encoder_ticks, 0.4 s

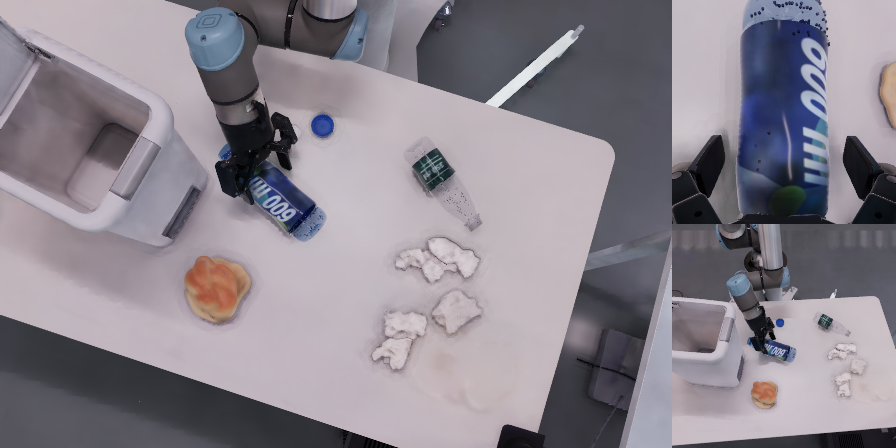R joints 126 -112 -133 5 105 -60, 463 260 44, 23 49 -84, 95 9 31, 87. Camera 534 506 1116, -10 -11 -99, -73 68 0
3482,769,536,2106,3237,1367,87

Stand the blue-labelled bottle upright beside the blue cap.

3481,751,541,2121,3238,1366,87
